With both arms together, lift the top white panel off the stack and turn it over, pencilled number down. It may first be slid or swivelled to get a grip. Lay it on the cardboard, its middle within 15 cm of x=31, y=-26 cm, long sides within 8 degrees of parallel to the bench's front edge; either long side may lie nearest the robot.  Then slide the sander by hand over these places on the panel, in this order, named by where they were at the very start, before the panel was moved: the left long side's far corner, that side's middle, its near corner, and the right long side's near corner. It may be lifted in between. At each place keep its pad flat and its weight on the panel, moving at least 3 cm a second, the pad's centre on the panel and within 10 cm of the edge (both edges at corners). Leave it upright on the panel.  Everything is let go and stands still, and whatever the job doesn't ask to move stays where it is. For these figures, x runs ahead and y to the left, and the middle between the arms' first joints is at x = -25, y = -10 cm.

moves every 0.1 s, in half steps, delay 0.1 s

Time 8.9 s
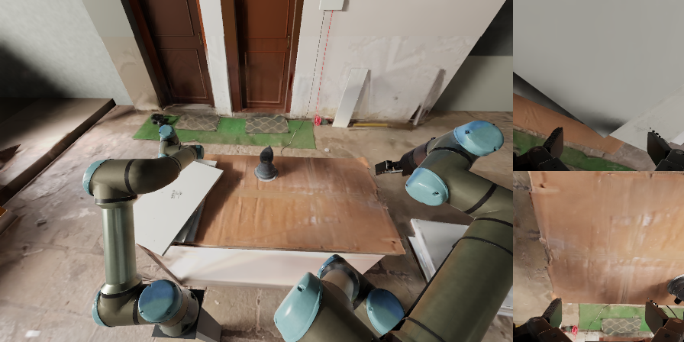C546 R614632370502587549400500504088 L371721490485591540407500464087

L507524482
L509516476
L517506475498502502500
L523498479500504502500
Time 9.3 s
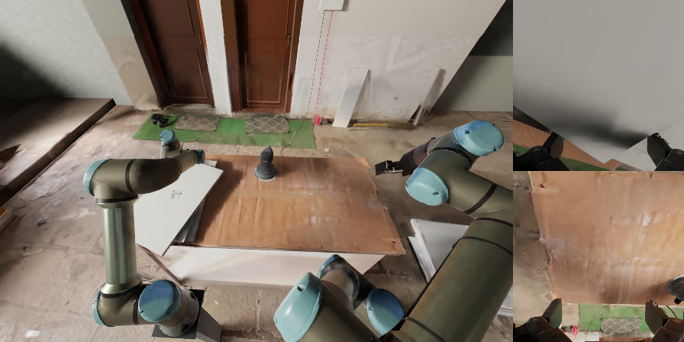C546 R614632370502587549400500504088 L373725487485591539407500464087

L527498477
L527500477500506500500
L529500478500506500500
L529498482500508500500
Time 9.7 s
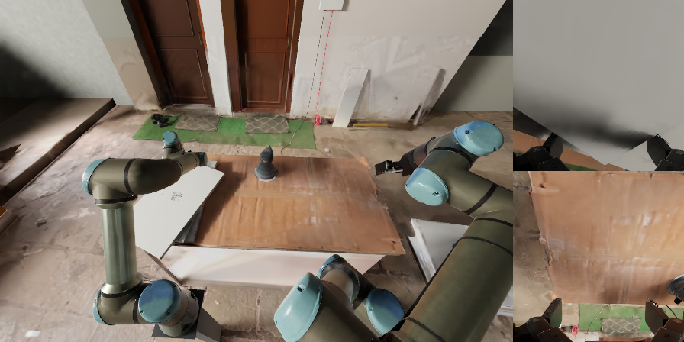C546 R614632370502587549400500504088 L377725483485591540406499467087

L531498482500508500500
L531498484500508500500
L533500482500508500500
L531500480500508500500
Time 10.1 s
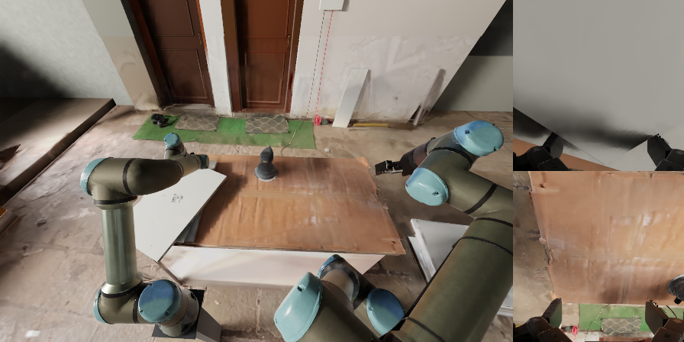C546 R614632370502587549400500504088 L382725481487590541404499471087

L531500480498508500500
L531500480498508498500
L531500480498508498500
L531500480500508500500
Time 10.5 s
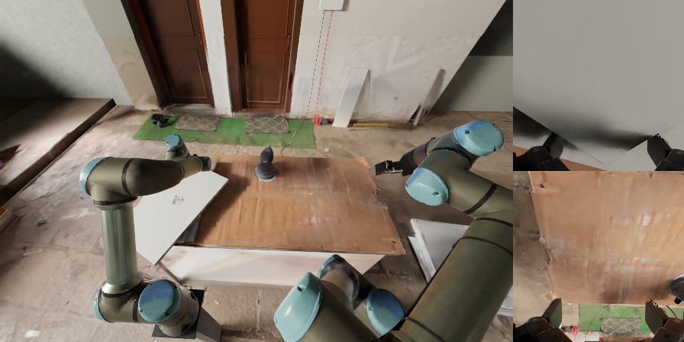C546 R614632370502587549400500504088 L387724477489591541403499475087

L531500480500508500500
L529500480500506500500
L529500480500508500500
L529500480500508500500
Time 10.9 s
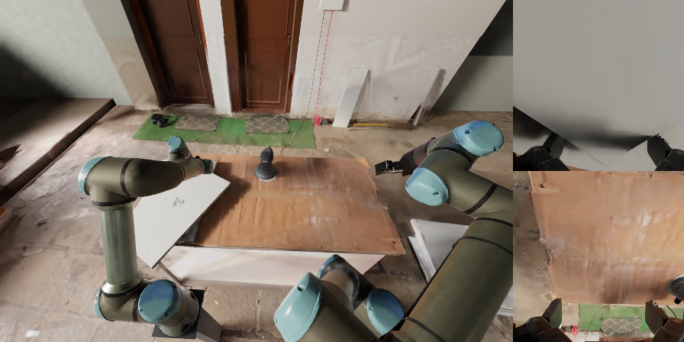C546 R614632370502587549400500504088 L392725474491591541402500480087

L529500478500508500500
L529500478500508500500
L529500478500508500500
L527498477500508500500
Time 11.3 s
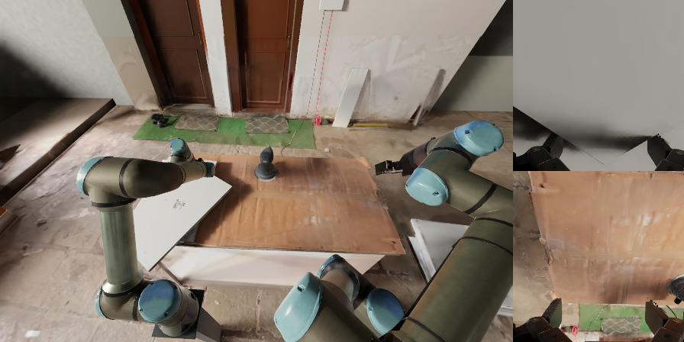C546 R614632370502587549400500504088 L398725470493590542401499485087

L527498477498508500500
L527498477498508500500
L527500479500508500500
L527500477500506500500
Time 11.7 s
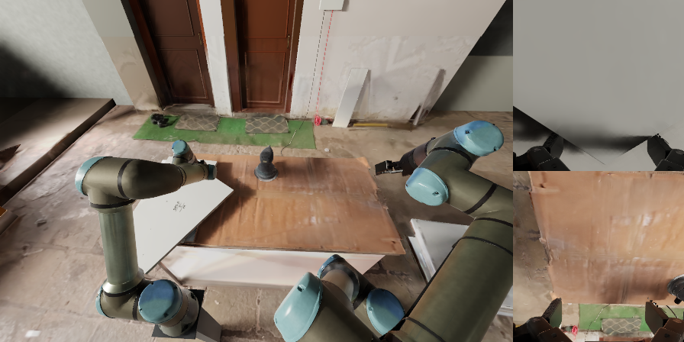C546 R614632370502587549400500504088 L402725467495591542401499489087

L527500475500508500500
L527500475498508500500
L525500475500508500500
L525500475500508500500
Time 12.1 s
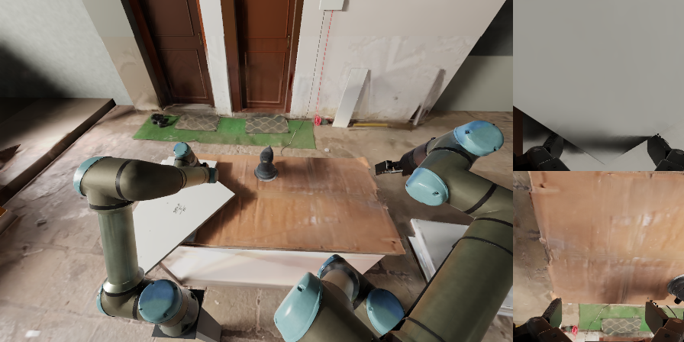C546 R614632370502587549400500504088 L407725463497591542400499494087

L525500475500508500500
L525500475500508500500
L525500475500506500500
L525500473500508500500
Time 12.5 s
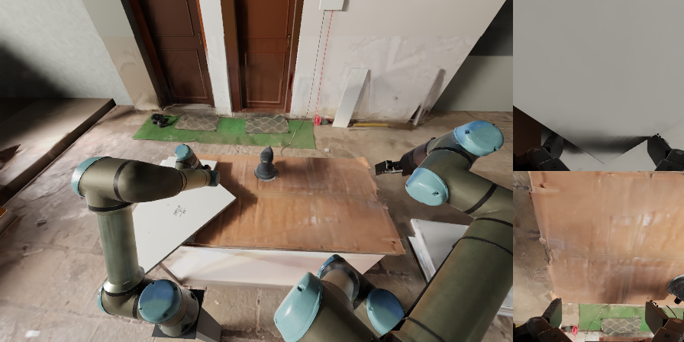C546 R614632370502587549400500504088 L410725459498591542400499498087

L525500473498508500500
L523500473498508500500
L523500473500508500500
L523500473500508498500
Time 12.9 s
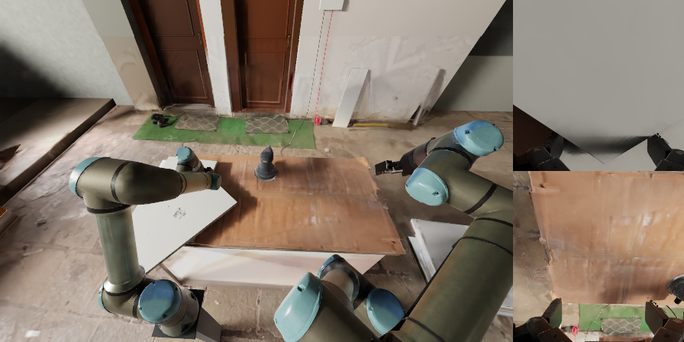C546 R614632370502587549400500504088 L415725454501591542400499503087

L523500473500508500500
L523502473498508500500
L524502471500508500500
L524502471500508500500
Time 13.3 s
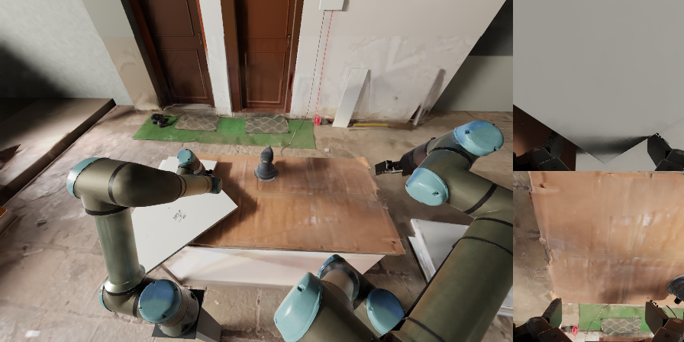C546 R614632370502587549400500504088 L419724450503591542400499508087

L524502469500508500500
L522502471498508500500
L515500479498506500500
L511500485
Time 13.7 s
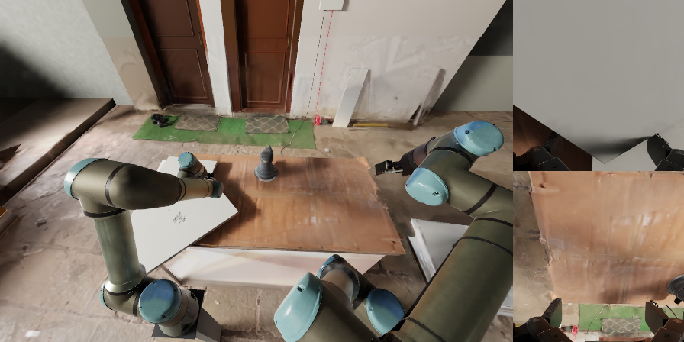C546 R614632370502587549400500504088 L423725445505591542401500513087

L506466496
L504430504
L474416497492488494500
L447430479483476489500
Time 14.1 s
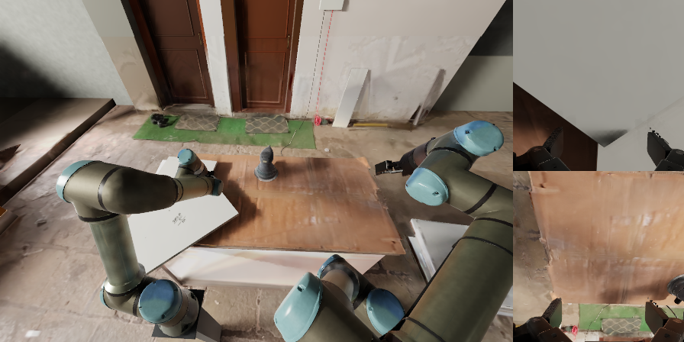C546 R614632370502587549400500504088 L423716445505591541401500512087

L424444464477466485500
L426444462477466487500
L428444458477464487500
L430444456477464487500
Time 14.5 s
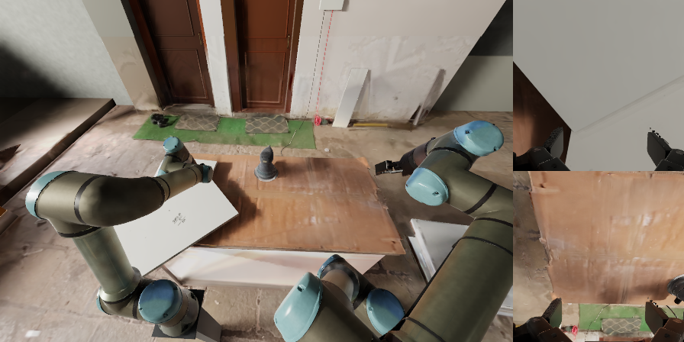C546 R614632370502587549400500504088 L409706438506596527401509490087

L433444452477462485500
L433446450477464485500
L439446451477464487500
L443448451479466489500
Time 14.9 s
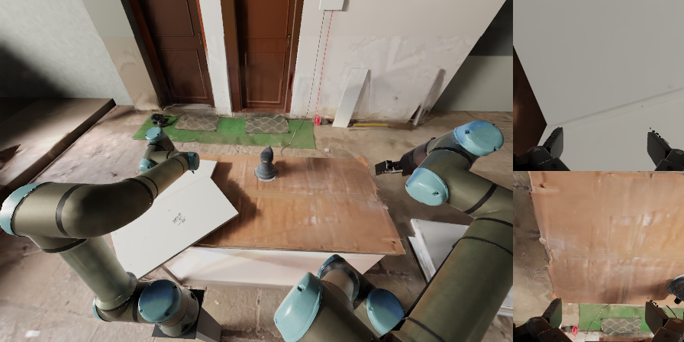C546 R614632370502587549400500504088 L399698430509598516406514469087

L449450451479464489500
L449452449479464487500
L453452449479464487500
L453452447479464487500
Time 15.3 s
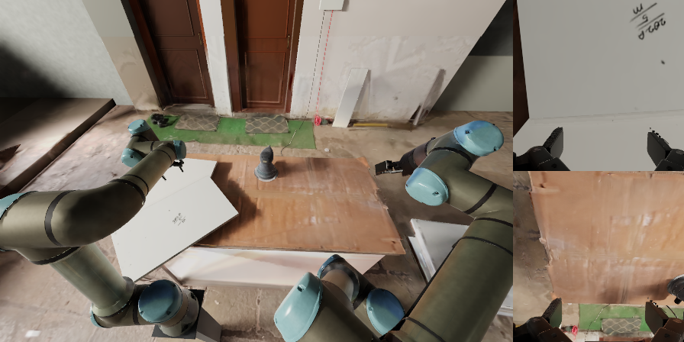C546 R614632370502587549400500504088 L388689420515599503418515444087

L455452447479464489500
L457452446479464489500
L461452446479464489500
L463454446479464487500
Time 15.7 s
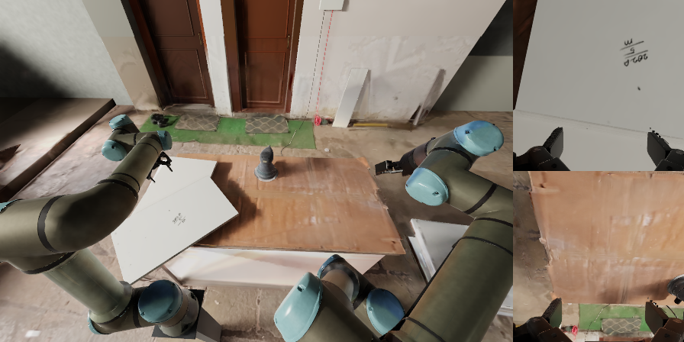C546 R614632370502587549400500504088 L381682412522597495432512428087

L463454446479464487500
L465456444477464489500
L467458444477462489500
L469460446477462489500
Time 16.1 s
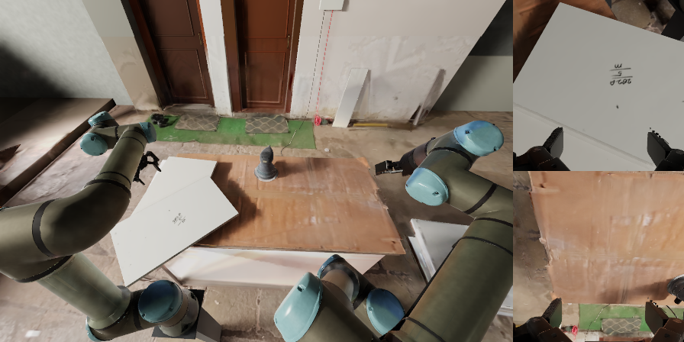C546 R614632370502587549400500504088 L374673402531594488451505413087

L471460446477462487500
L473460446477464487500
L477462449477464489500
L479464451479466489500
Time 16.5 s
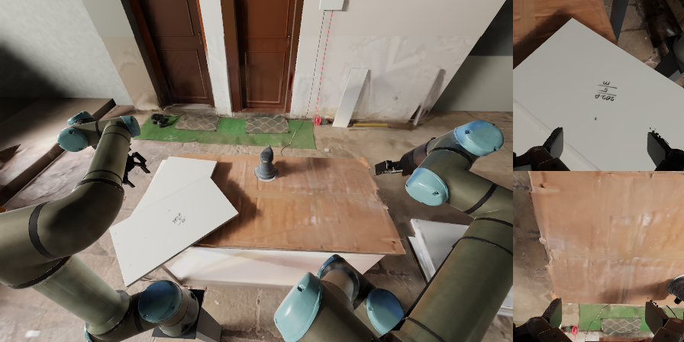C546 R614632370502587549400500504088 L369665391543588482475493403087

L488478471486478493500
L495492488494492496500
hold
hold
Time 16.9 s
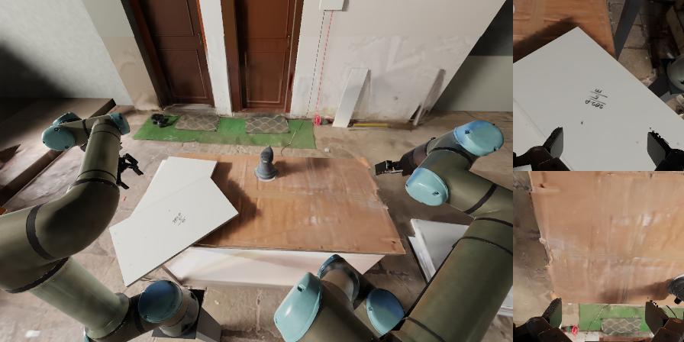C546 R614632370502587549400500504088 L367663387548586481483488402087

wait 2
L494506494496494498500
L479528477486480491500
L457560452473458479500
L438592425460438466500
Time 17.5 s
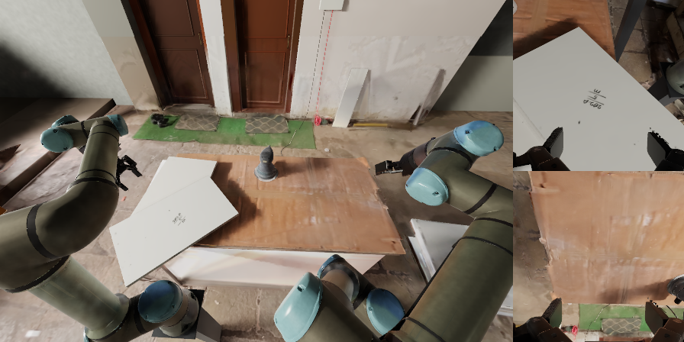C546 R614632370502587549400500504088 L364667384554582481493481402087

L425610402448420453500
L420618383441408445500
L421618371435398436500
L423614368434392428500
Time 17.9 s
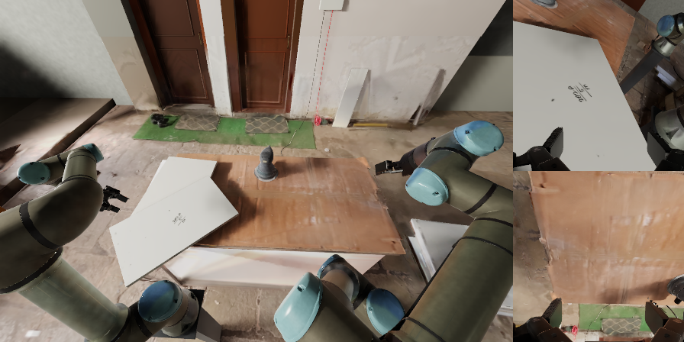C546 R614632370502587549400500504088 L350687364584554495531445422087

L427608366434390422500
L433600370440394419500
L441592377446402421500
L448584387456412423500
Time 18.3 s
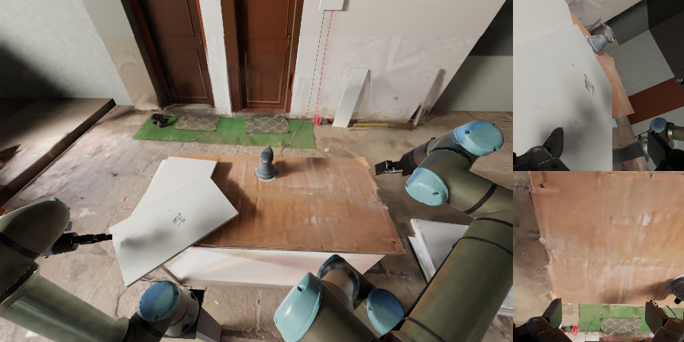C546 R614632370502587549400500504088 L338706341589516543528408475087

L457572402466428434500
L470556424477446447500
L483534453486466467500
L493516480493484484500
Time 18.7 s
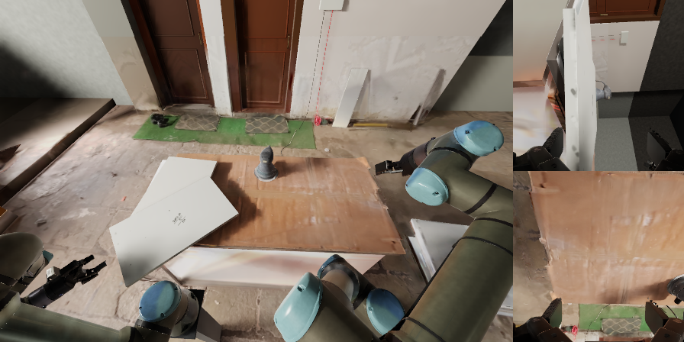C546 R614632370502587549400500504088 L332716327571498570502400496087

L500504494498496496500
hold
hold
hold
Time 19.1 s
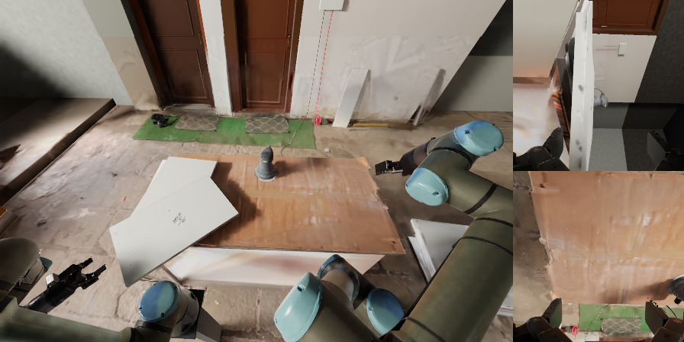C546 R614632370502587549400500504088 L331717325568497573498400498087

hold
R500500508
R496500532504498504500
R490502568507494510500
R478504605511492517500
R463512636513488523500
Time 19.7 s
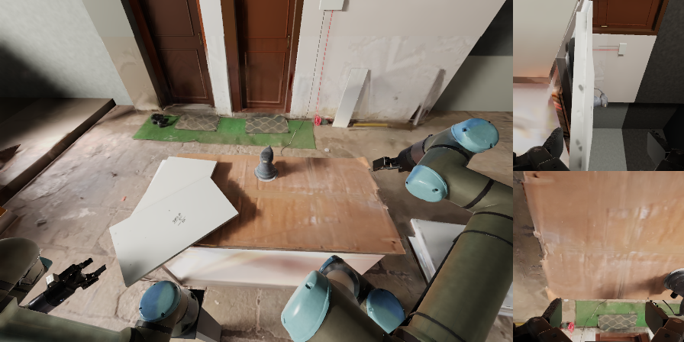C546 R613632380496585552400495501088 L331717325568497573497400498087

R439522663515486527500
R410536683514484533500
R371552693512482539500
R333572693508478544500
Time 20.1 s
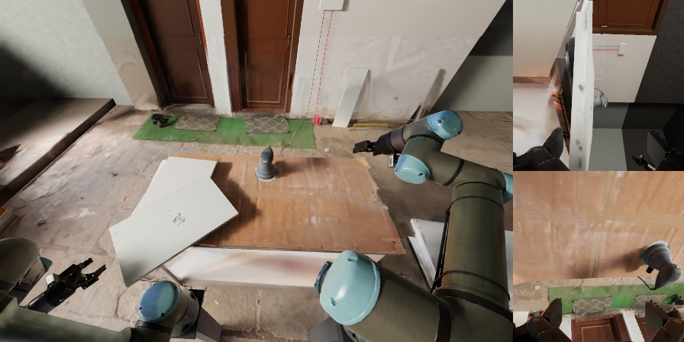C546 R598638412475578558403476490088 L331717325568497573497400498087

R292590679503474546500
R257610655497472548500
R333576591496480532500
R316590566494480532500
